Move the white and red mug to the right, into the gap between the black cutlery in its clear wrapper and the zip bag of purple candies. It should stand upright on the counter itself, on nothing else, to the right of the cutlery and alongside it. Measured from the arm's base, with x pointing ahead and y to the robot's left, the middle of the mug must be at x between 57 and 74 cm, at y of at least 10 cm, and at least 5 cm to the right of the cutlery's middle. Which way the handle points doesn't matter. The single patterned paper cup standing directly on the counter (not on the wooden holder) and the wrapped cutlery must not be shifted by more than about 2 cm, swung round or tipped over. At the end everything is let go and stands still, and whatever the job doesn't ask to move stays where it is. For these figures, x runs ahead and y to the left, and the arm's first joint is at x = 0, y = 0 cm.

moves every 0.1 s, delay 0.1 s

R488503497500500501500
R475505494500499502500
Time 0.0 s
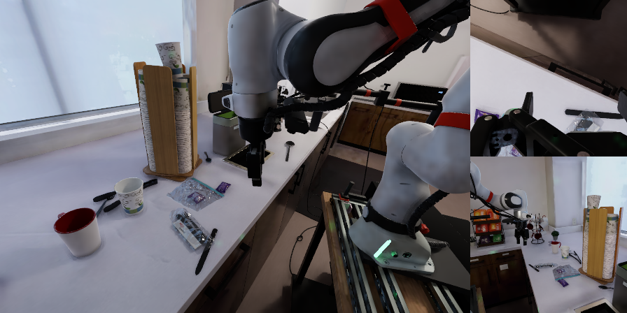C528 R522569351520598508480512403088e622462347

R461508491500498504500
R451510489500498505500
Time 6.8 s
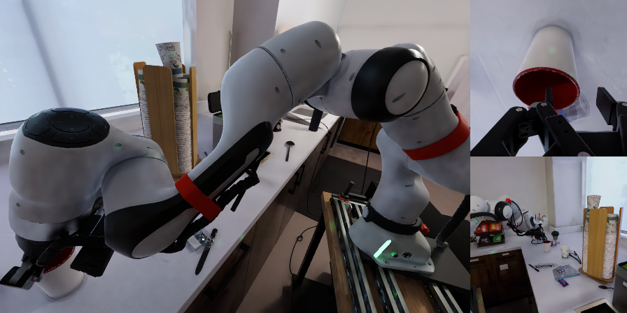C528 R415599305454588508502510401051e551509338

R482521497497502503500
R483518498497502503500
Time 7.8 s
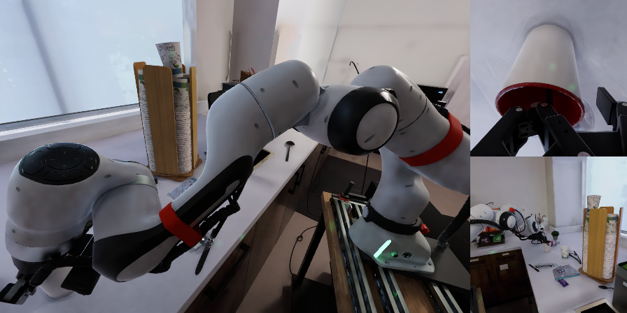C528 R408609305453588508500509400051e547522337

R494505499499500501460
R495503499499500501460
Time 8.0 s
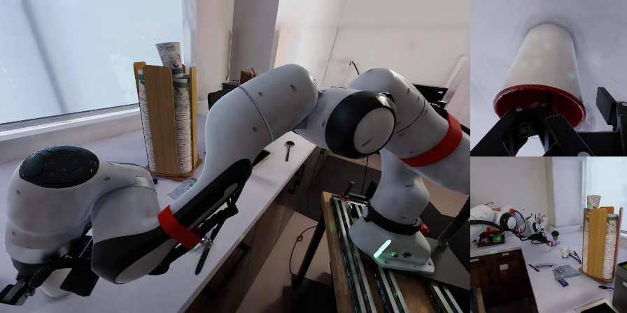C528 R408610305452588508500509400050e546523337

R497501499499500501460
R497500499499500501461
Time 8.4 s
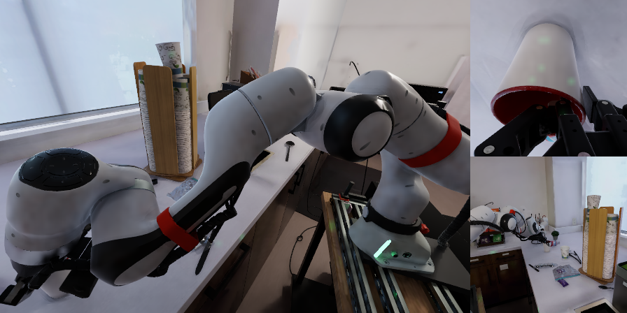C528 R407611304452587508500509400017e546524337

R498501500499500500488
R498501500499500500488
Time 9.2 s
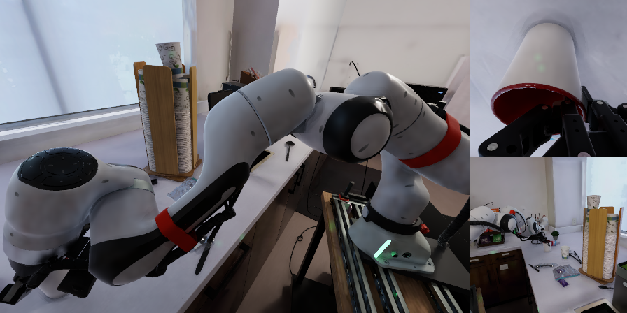C528 R406611304452587508500509400013e546525337

hold
hold
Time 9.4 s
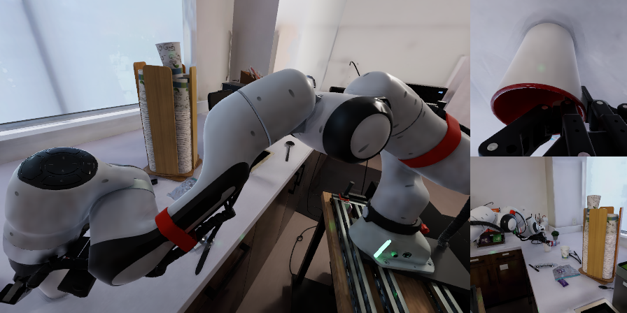C528 R406611304452587508500509400013e546525337

hold
hold
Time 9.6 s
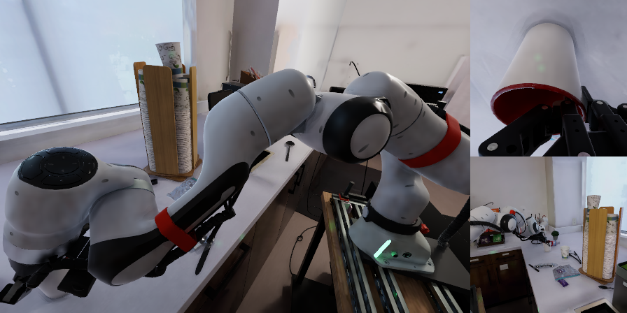C528 R406611304452587508500509400013e546525337

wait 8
R501492500
R501483500
R503465502
R506447504
R517445515
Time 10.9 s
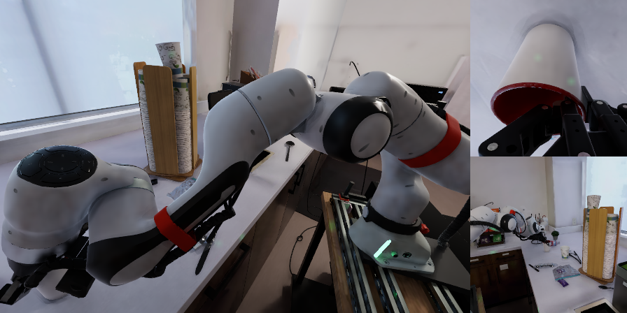C528 R406609304452587506500507400013e546524337

R529448526
R541457535
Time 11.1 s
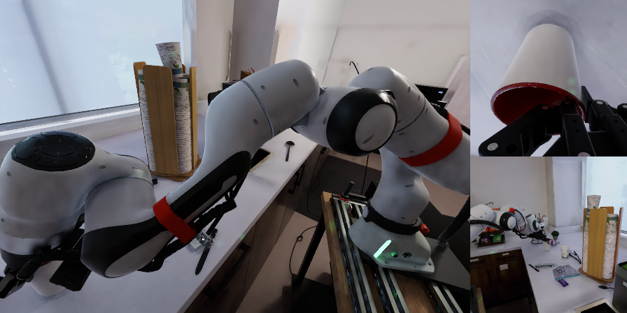C528 R406604304451587506500507400013e547520338

R537467530
R542476531
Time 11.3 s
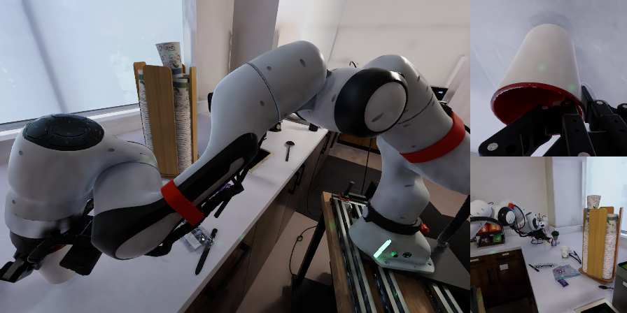C528 R410600308452587506499507400013e549513340

R545481532501498501490
R549484535501497501490
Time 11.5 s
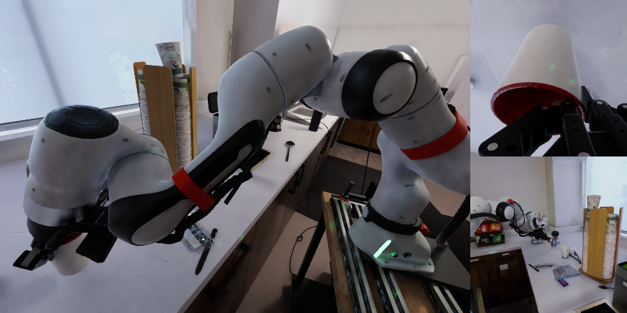C528 R414599311453588506500507400013e551507342

R543483532502498501490
R545482535503498501490
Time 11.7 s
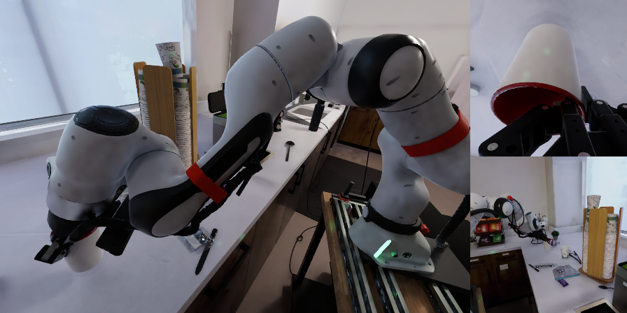C528 R419600315453588504501505400013e554503344

R546480535503497502490
R549480537503496502490
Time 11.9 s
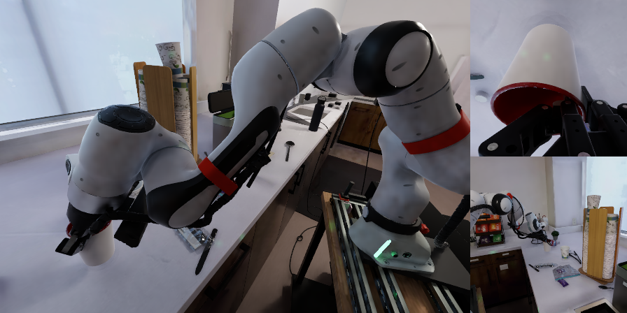C528 R423600318453588504501505400013e556498346

R543480533503497502490
R544480534503496502490
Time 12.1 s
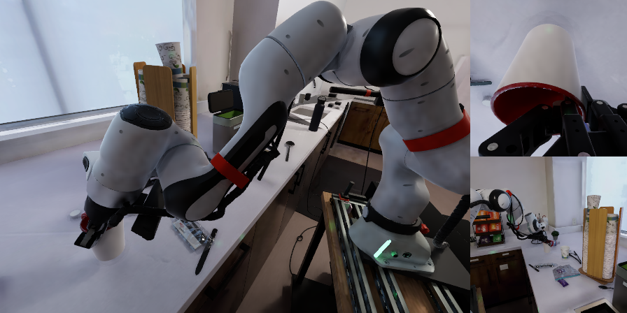C528 R428600322453588503502505400013e559494348

R545481534503496502490
R548482536503495502490
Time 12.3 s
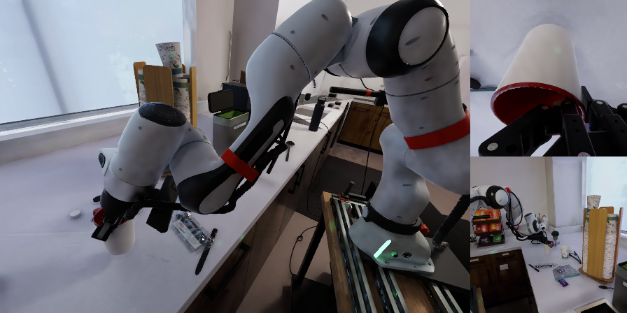C528 R433600326453588503503505400013e561491350

R542481531503496502490
R543481532503496502490
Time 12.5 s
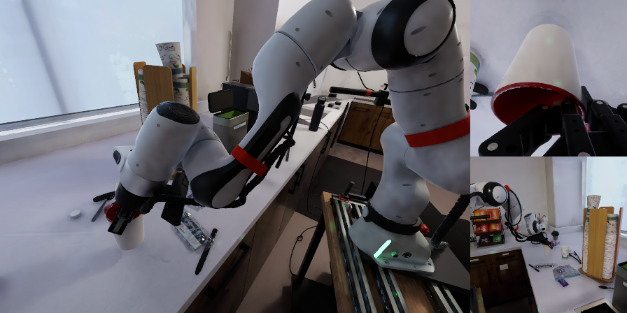C528 R438601331453588502505505400013e564488352

R545481532503495502490
R548482534503495503490
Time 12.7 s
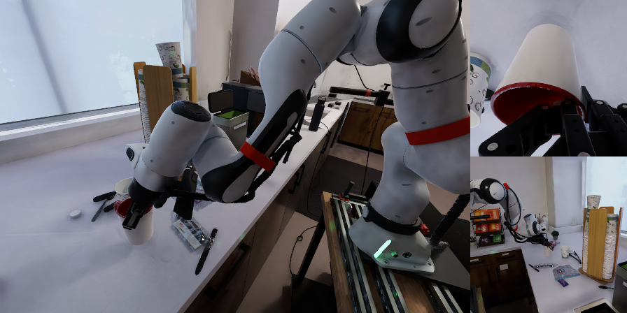C528 R442601334453588502506505400013e567485354

R542482529503495502490
R544482530503495502490
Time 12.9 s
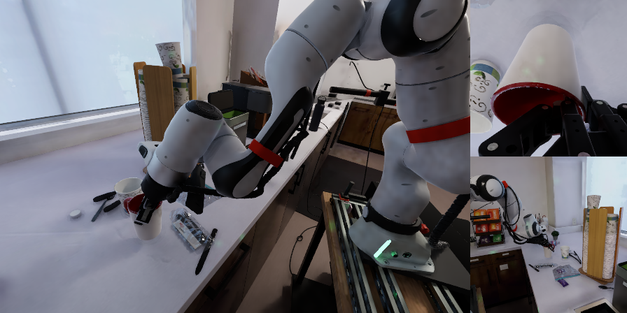C528 R447601339453588501507506400013e569482355

R545482530502495502490
R548482531502495502490
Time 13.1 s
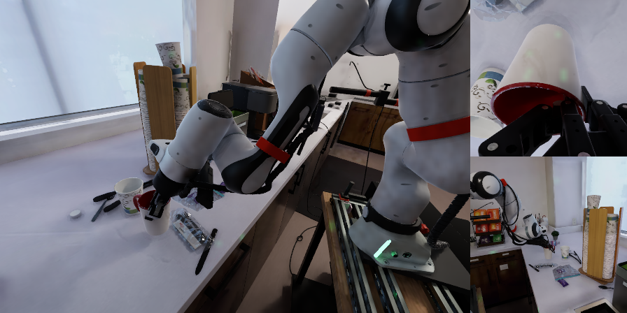C528 R452601343453588501509506401013e572480357

R542483526502496502490
R543483526502496502490
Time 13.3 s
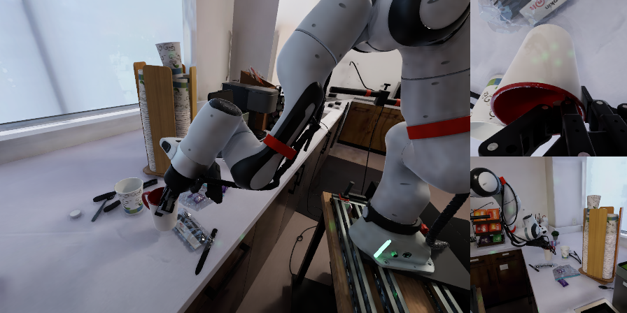C528 R457601347453588500511506401013e575478359

R544483526502496502490
R547484529502496503490
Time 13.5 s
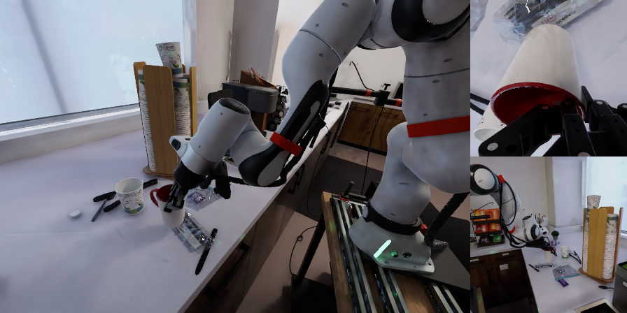C528 R461601351453588500512506401013e577476361

R540484525502497503490
R539484524502497502490
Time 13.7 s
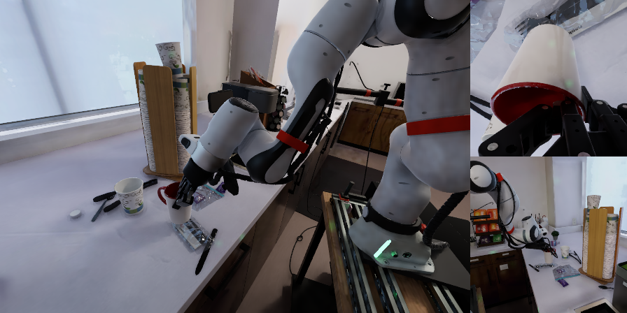C528 R466602355453588499514506401013e580475363

R536484519502497502490
R533484517502498502490
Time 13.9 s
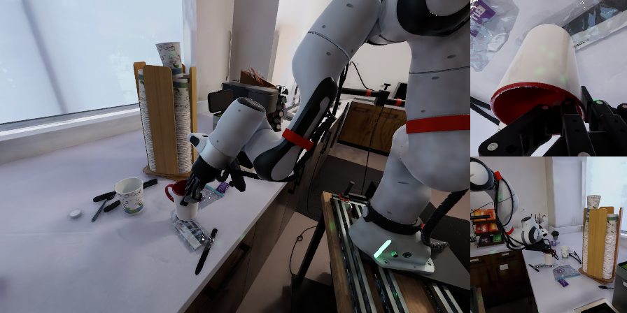C528 R470602358453588499514506401013e583474365

R530485517502498502490
R527485514502498502490
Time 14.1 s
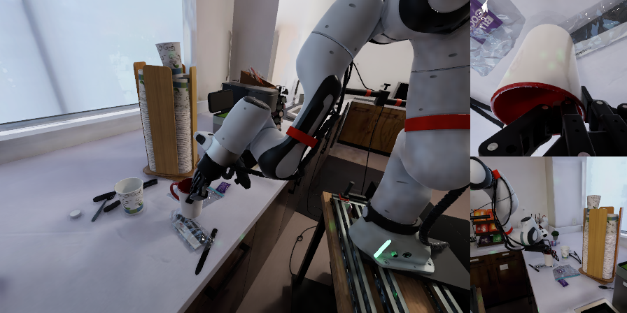C528 R474601361453588498515506401013e585473367

R521485510502498502490
R519486509503499502490
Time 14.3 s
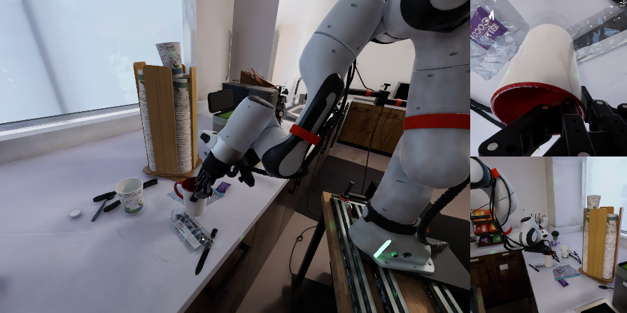C528 R476601362453588497516505401013e587472368

R517488508503499502490
R517488507503499502490
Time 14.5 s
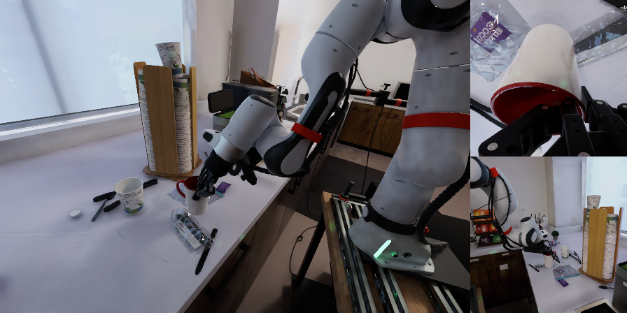C528 R477601364453588497516505401013e588471369

R517488508503499502490
R517488509503499502490
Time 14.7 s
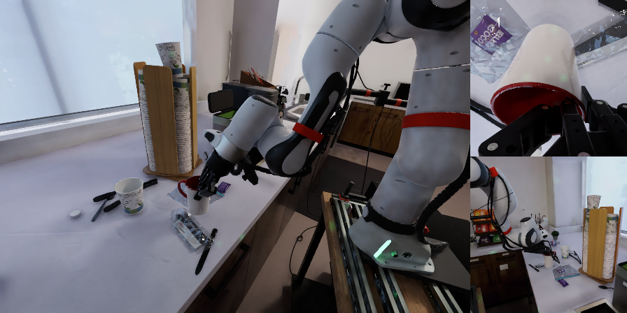C528 R479601364453588496516505401013e589471370

R517488510504499502490
R515488508504499502490
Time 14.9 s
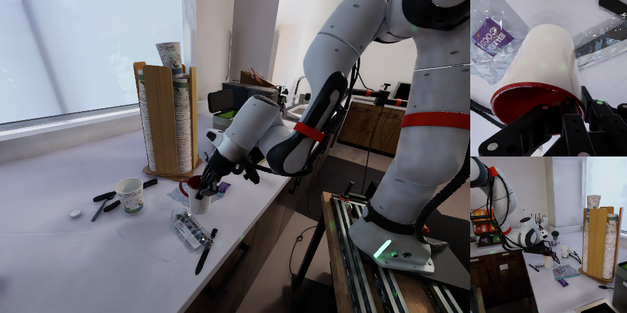C528 R480601365453588496516504401013e590471371

R513489505504499502490
R511488503504499502490
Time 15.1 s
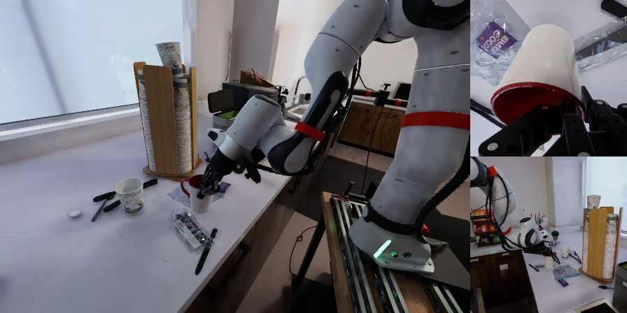C528 R480601366453588496516505401013e590471371

R510488502503499502490
R509488503503499502490
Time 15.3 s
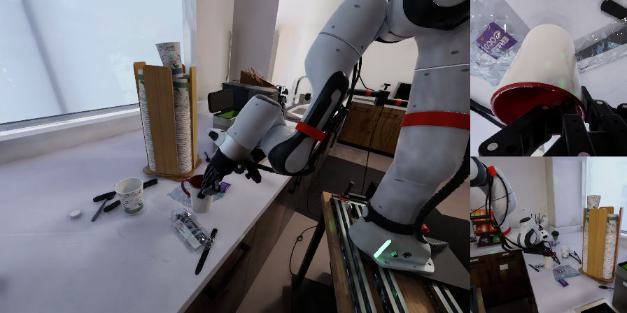C528 R481601366453588496516505401013e591471371

R509489504504499502490
R509490504504500502490
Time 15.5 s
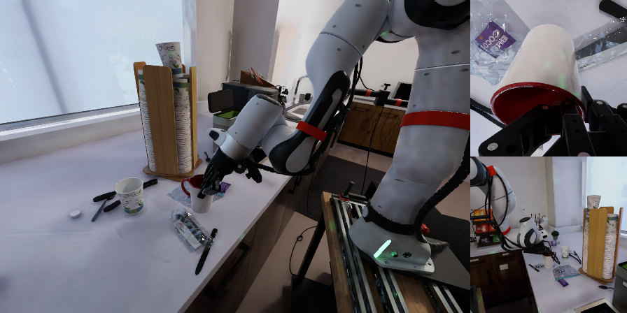C528 R481600366452588496517505402013e591470371

R506492503503500501490
R503493501
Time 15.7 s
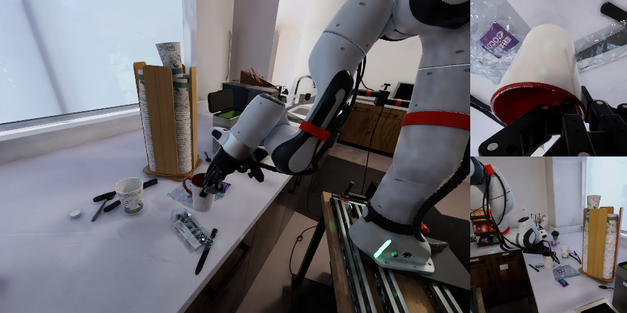C528 R483599366452588497517506402013e593469369

R500496500
hold
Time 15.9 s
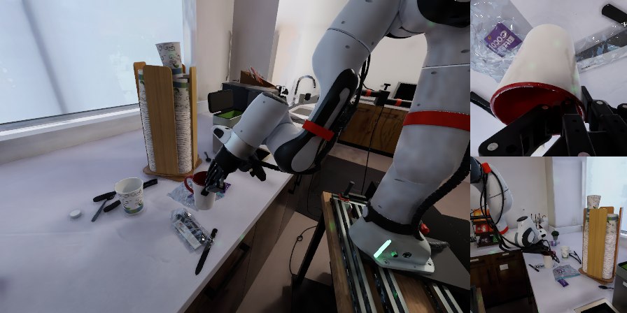C528 R483598367451587499517508402013e594469368

R499502500
R499503499
